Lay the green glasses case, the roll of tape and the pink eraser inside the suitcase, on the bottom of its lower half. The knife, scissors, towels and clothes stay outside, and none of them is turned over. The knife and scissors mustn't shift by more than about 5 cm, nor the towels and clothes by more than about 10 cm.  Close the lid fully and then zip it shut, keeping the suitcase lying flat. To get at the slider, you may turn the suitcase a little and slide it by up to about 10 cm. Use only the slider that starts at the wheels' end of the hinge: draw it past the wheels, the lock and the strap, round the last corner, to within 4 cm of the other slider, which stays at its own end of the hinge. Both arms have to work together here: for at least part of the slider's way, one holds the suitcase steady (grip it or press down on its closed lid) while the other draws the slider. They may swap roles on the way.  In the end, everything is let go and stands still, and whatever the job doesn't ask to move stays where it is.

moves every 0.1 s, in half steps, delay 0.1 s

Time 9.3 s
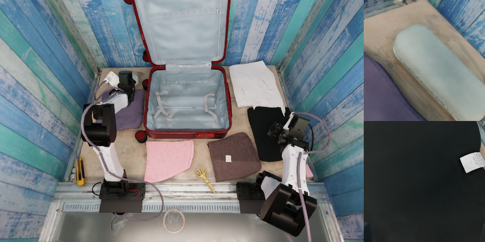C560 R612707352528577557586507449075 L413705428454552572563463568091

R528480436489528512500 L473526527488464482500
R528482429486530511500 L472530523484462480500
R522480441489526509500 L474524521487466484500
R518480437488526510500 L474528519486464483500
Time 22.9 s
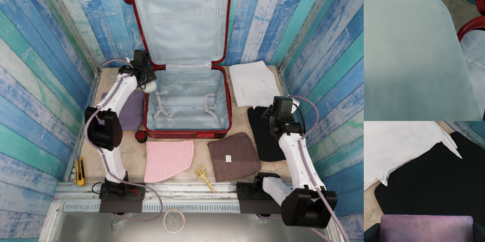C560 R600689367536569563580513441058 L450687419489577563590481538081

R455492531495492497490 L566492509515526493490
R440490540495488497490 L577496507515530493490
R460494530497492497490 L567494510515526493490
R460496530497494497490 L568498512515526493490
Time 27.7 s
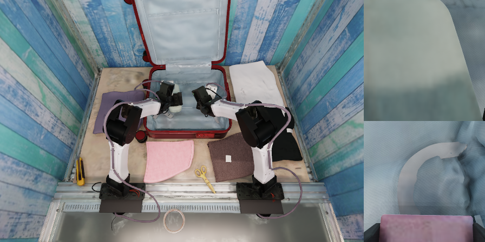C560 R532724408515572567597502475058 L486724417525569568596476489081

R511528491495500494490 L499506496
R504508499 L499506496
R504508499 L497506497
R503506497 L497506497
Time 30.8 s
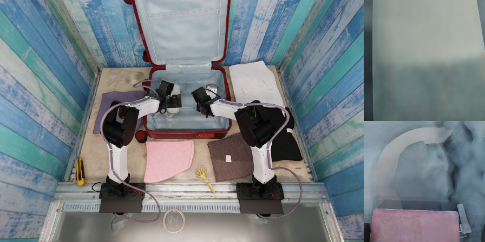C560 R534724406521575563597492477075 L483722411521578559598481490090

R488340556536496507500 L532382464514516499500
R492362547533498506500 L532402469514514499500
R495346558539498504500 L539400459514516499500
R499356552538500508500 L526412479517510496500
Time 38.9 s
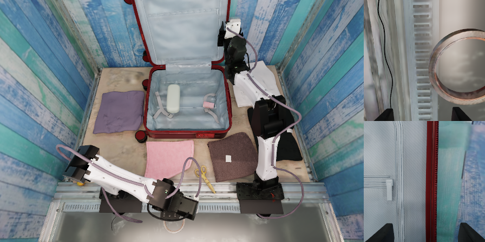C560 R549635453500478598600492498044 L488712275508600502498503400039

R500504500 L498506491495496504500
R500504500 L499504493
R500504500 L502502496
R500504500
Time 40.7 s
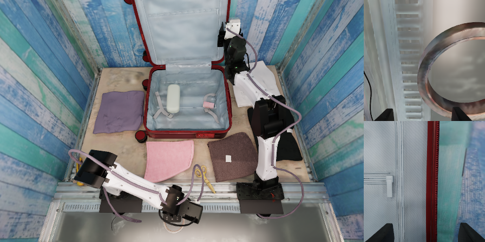C560 R549636453500479598600492498044 L486724273494600502499502400039

L501530502
L500530503
L500522503
L503518503
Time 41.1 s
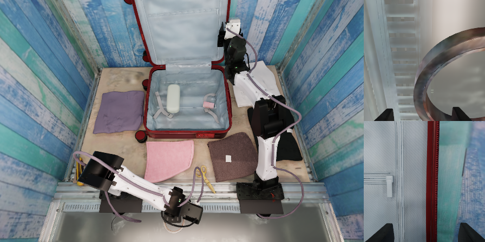C560 R549636453500479598600492498044 L485729273493600501499501400039

L503516503
L500520503
L497522505
L498520504
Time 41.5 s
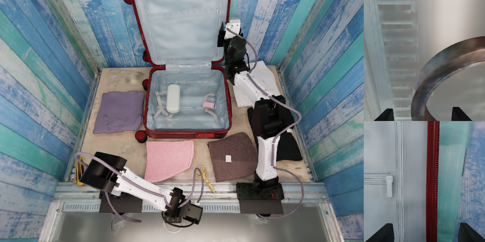C560 R549636453500479598600492498044 L486731273493600501499501400039

L498516504
L500510503
L498506504
L497504505
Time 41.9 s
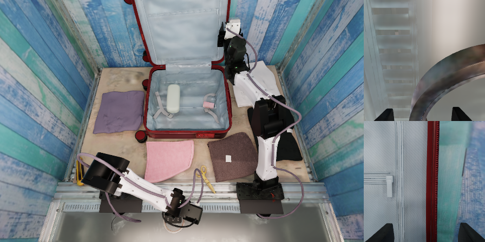C560 R549636453500479598600492498044 L486734273494600501499501400039

L497502505
L497502505
L497502505
L495502504
L495502504
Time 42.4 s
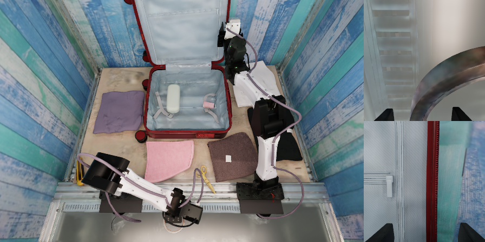C560 R549636453500479598600492498044 L486734273494600501500500400039

L495502504
L495502504
L495502504
L495502504
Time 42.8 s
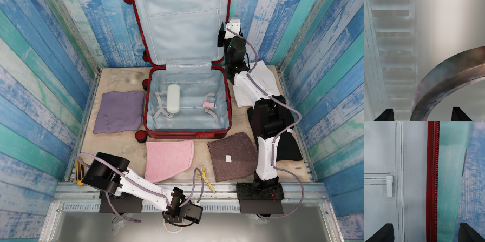C560 R549636453500479598600492498044 L486734273493600500500500400039

L495502504501502502461
L495502504501500502461
L497502503501500502484
L497502505504500502490
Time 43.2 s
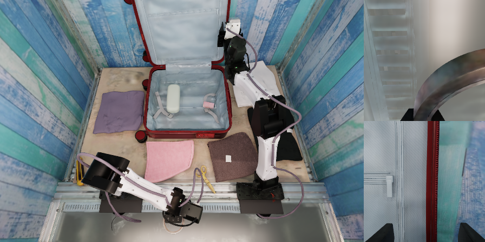C560 R549636453500479598600492498044 L486734273493600499499499400011

L497502505504500502490
L497502505504500502490
L497474505
L498446504
L502420519505492503490
L514396530504484502490
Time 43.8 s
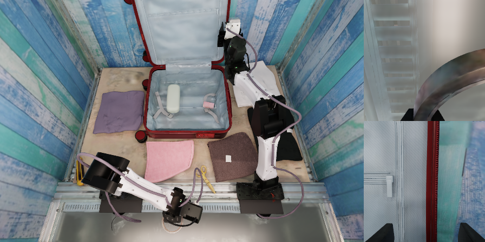C560 R549636453500479598600492498044 L485732273490600500499500400011

L524396552503474497490
L521408568504466499490
L511430558506470501490
L512434560506468501490
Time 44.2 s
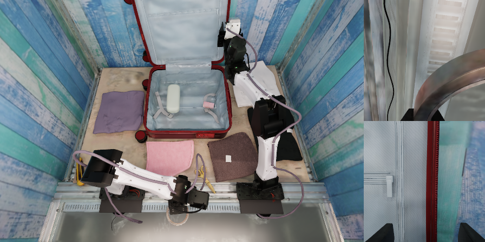C560 R549636453500479598600492498044 L489722281490599499514500401011

L518432560506466498490
L520436556505468496490
L519438562506466495490
L516440564506462495490
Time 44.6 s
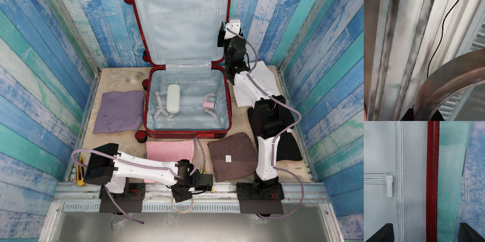C560 R549636453500479598600492498044 L492715290490599498529501404011

L514446558505466496490
L516446561506464495490
L514446566506462495490
L512450560506466495490
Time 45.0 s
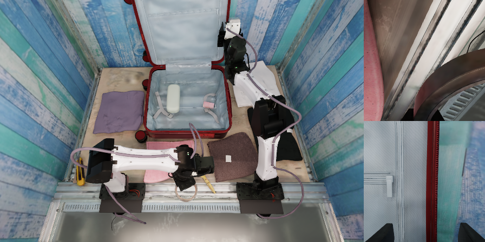C560 R549636453500479598600492498044 L495710300493600497546501411011

L511450565506464495490
L508450568506462495490
L508454561505466496490
L507452566505464493490
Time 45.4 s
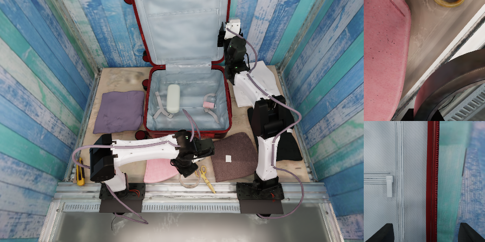C560 R549636453500479598600492498044 L497705311497600498561500421011

L504450569505462493490
L503454562505466493490
L503454564507464492490
L501454568507462492490
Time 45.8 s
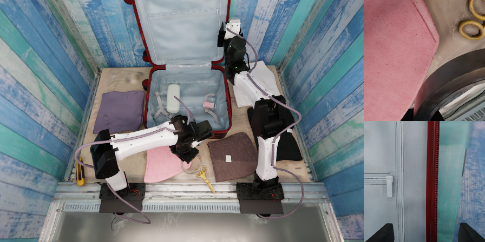C560 R549636453500479598600492498044 L498700322500600499574499433011

L500458561505466493490
L498456568507464492490
L497458569505462493490
L499460562505466493490
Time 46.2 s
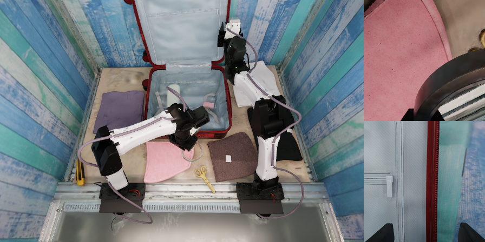C560 R549636453500479598600492498044 L498697333504600500585497447011

L495462568507462492490
L494462569505460493490
L495464561505464493490
L495468568504462492490
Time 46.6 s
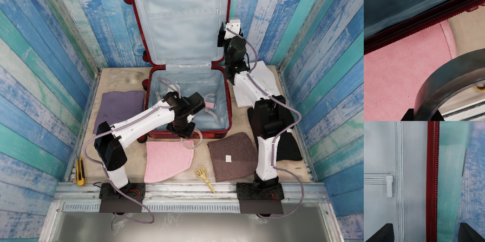C560 R549636453500479598600492498044 L497694344506600503593495463011

L492472570504460492490
L496474562502464493490
L497482567502462493490
L498488568501458494490
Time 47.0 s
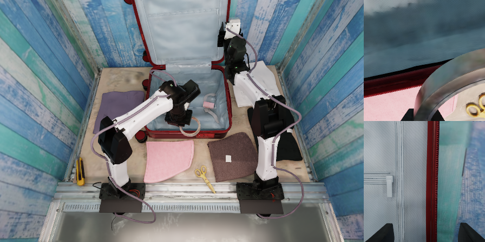C560 R549636453500479598600492498044 L495693356507600505598494480011

L500488557501464494490
L504500559496462495490
L511512558495460497490
L515512550495466497490
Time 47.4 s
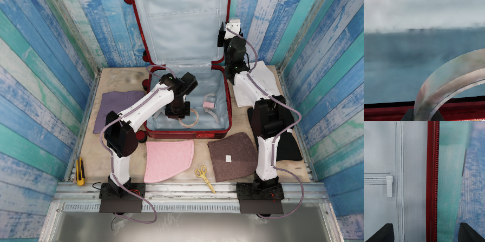C560 R549636453500479598600492498044 L495695366506600505600494498011

L520530538492468499490
L527540527488470502490
L536548525487468500490
L533560515487472503490
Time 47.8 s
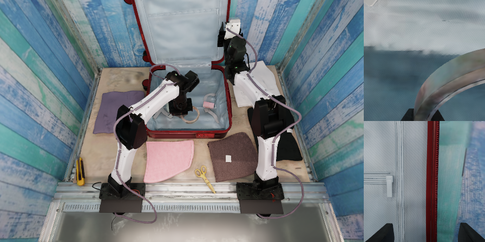C560 R549636453500479598600492498044 L497704373503600500599497512011

L528564506488476502490
L528558503493482501490
L529554505499486496490
L524552504502490496490
